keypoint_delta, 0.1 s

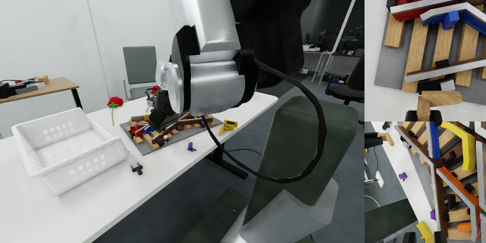R 35 283 847, -11 69 -71, -7 71 70, 19. L -83 348 580, -27 93 24, 70 1 72, 12. Camera 447, 0 48 88, 100 0 0

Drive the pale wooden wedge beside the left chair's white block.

R500500500 L493504498497503480515504495
